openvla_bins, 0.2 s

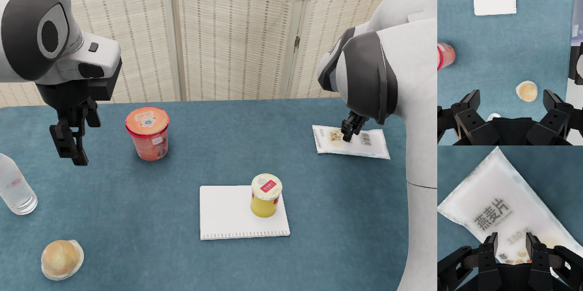R 389 -36 1043, 0 68 74, -74 50 -45, 38. L -227 -6 622, 0 68 73, 0 73 -68, 85. Camera 767, 0 -68 -73

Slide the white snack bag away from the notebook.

122 142 115 128 128 128 116 128 128 128 128 128 128 255
